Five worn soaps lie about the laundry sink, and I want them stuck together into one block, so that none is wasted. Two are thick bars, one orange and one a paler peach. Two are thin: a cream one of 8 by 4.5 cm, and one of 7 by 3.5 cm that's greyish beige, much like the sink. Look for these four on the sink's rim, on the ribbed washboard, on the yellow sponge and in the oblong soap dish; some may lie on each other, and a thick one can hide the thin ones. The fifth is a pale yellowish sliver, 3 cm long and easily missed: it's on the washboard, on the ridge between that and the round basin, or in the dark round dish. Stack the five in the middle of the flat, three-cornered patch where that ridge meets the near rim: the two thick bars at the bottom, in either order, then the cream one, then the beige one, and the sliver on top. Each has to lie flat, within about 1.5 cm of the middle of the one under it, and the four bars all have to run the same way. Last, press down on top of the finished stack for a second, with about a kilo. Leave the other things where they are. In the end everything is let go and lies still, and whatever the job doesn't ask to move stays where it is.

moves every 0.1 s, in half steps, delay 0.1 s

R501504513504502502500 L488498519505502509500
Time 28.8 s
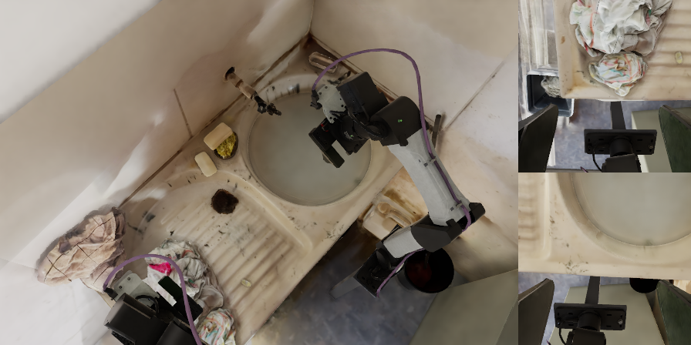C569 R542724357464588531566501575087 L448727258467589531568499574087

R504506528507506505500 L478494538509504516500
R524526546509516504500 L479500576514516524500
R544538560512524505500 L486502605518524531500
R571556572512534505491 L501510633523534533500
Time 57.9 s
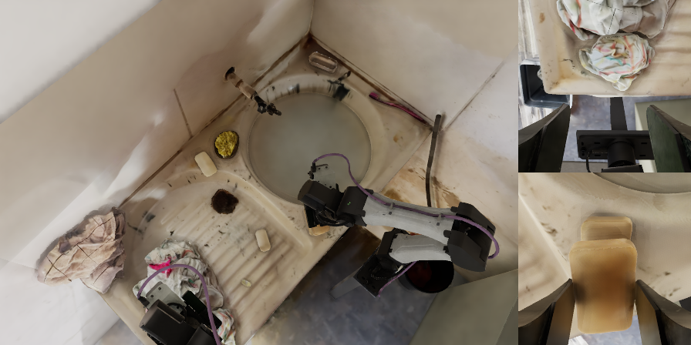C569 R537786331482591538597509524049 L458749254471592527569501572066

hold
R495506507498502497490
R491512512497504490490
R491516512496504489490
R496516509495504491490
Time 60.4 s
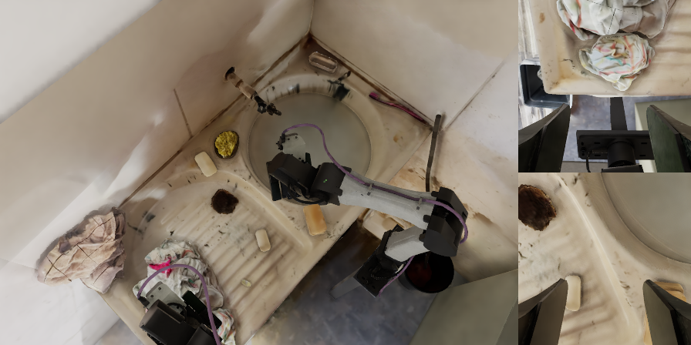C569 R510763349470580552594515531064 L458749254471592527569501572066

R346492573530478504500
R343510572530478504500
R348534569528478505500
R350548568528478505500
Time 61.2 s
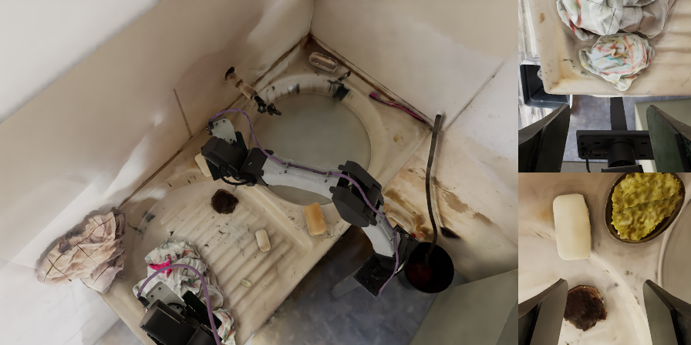C569 R469778371464570561588505546064 L458749254471592527569501572066

R411534530518488508500
R431518521514490508500
R452502509511492507500
R464494502511492507500
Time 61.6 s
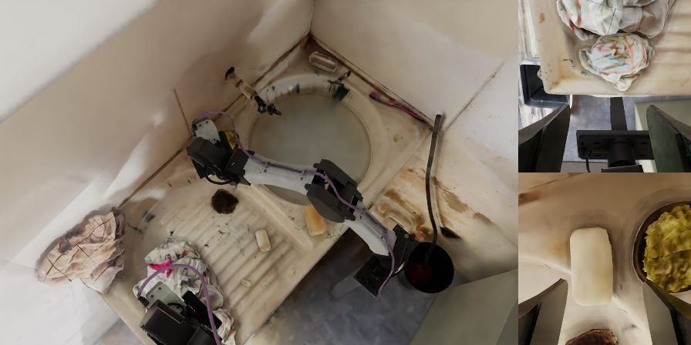C569 R458785377462567563587503549064 L458749254471592527569501572066

R474496499507494505500
R476500495507494505500
R476502495506494503500
R478502494506494503500
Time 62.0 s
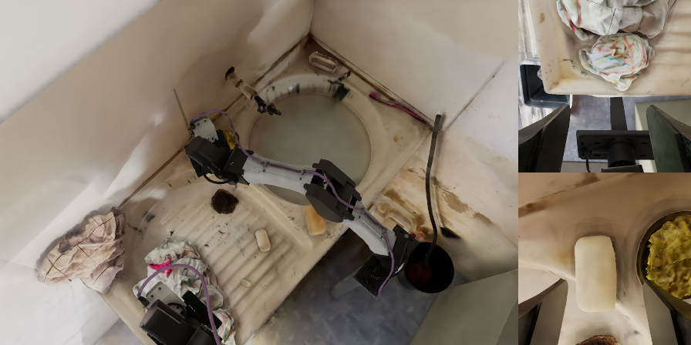C569 R457784378461566564587503550064 L458749254471592527569501572066

R481504495504494502500
R486504496504496502500
R493502500
hold
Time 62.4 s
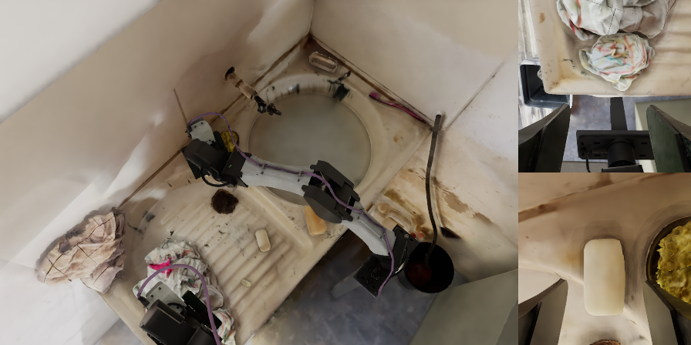C569 R455785377458564565585503552064 L458749254471592527569501572066

hold
R503504498
R503506498
R503506498
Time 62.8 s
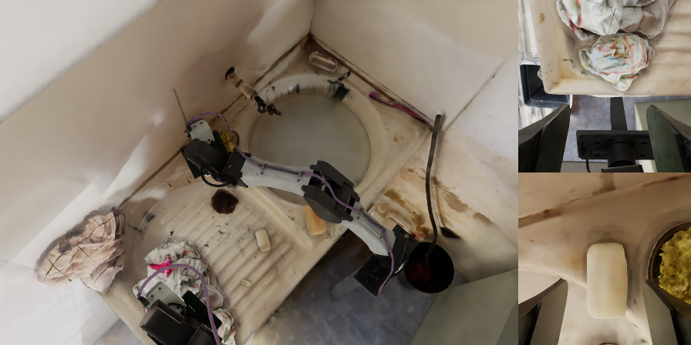C569 R454784377458563565585503552064 L458749254471592527569501572066

R503506498
R503506498
R503506498
R503506498
R503514498498500497500
R502524499497498495500
R502544499496498493494
R500556500495498491494
R497550499495498491495
R496536500497498495500
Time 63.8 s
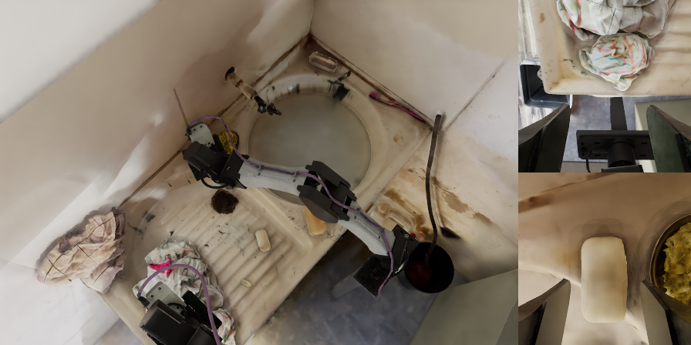C569 R455793377461567564585500552059 L458749254471592527569501572066

R492516502
R489504504500498500500
R489506504
R490512503
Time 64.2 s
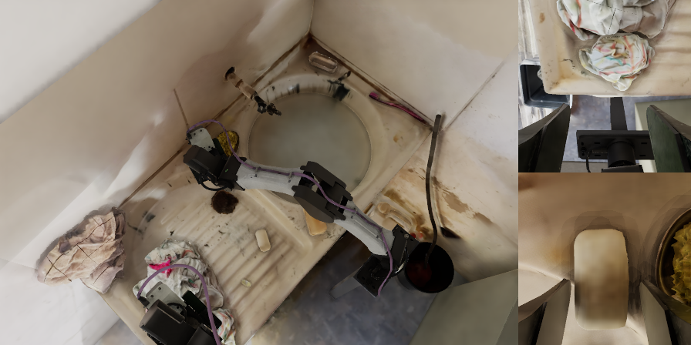C569 R455796377462567563585499552059 L458749254471592527569501572066

R494512501
R496512500
R497514499
R497512499
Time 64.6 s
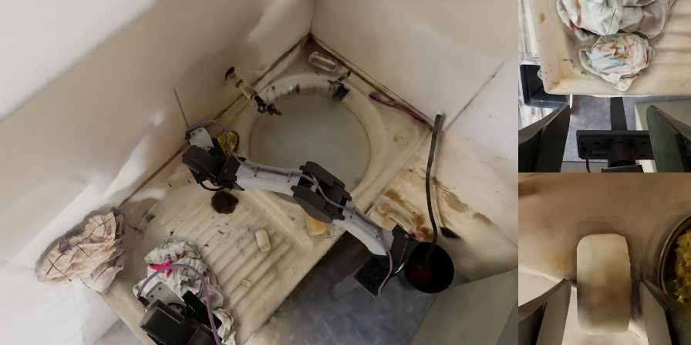C569 R454796377462567564585498552059 L458749254471592527569501572066

R497512499
R499514498
R499514498496498498475
R499514498496498498476
R501516497495498499485
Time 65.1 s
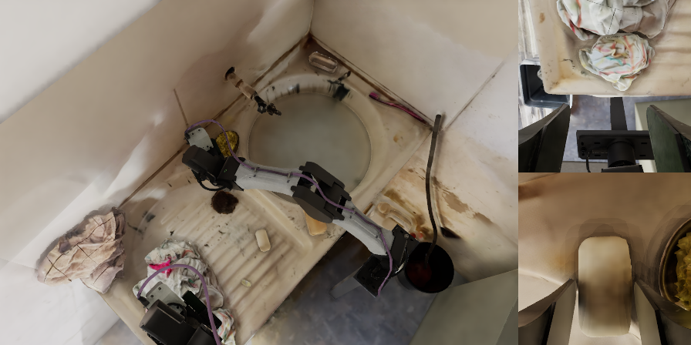C569 R454796377461566564585498553046 L458749254471592527569501572066

R505516497495500496491
R504502495495500499491
R504490495497500502491
R509454495500500507490
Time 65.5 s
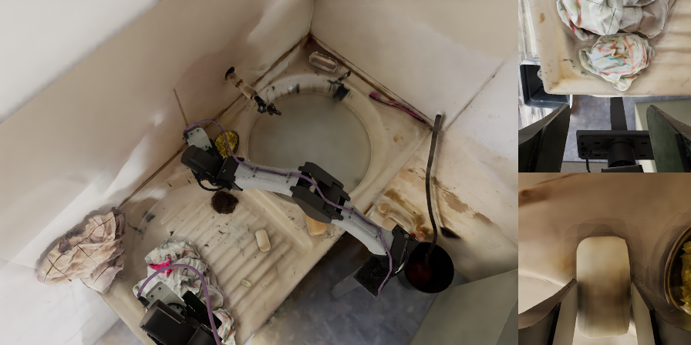C569 R453796377461566564585499553044 L458749254471592527569501572066

R509418492501500513490
R508366493506500522490
R504314495509500532490
R505280497512504541490
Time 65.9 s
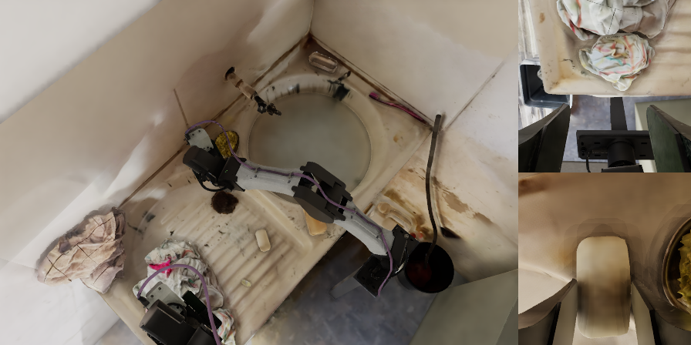C569 R454795376460566563584500554044 L458749254471592527569501572066

R510268494514508548490
R550310474508510542490
R584362458502514536490
R619402443496516530490
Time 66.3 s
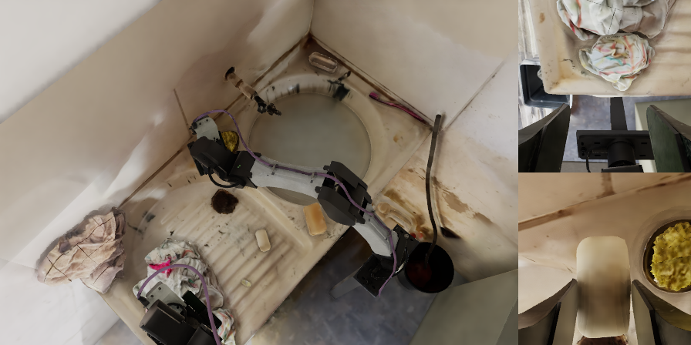C569 R462774372454560565585509552044 L458749254471592527569501572066

R628410438497518532490
R628406433500518537490
R625402433501520541490
R626412434503522542490
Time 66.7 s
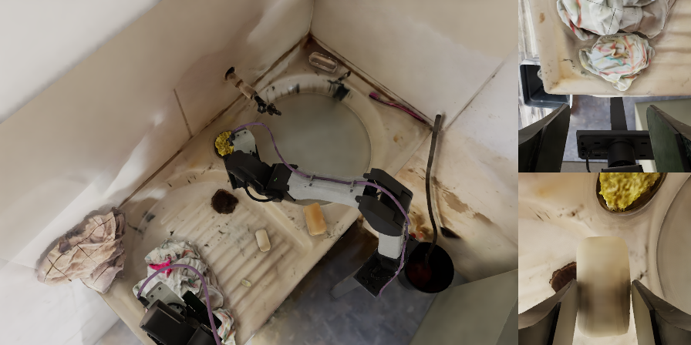C569 R483773361456564563587514546044 L458749254471592527569501572066

R629428440502524540490
R636448440504526535490
R641464440503526533490
R651480441503530529490
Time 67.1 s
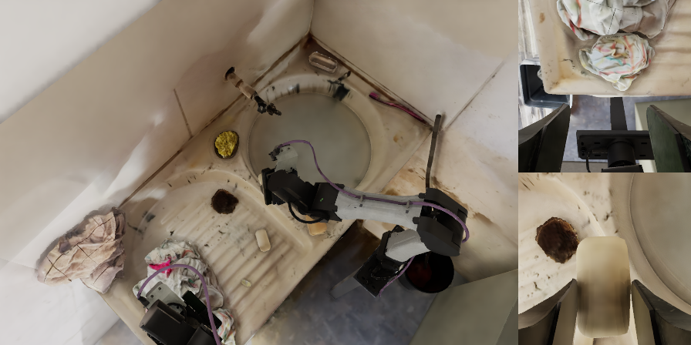C569 R508770347454560565589526539044 L458749254471592527569501572066

R665498442501532522490
R659504443503530521490
R651508446503526521490
R613508456504518514490
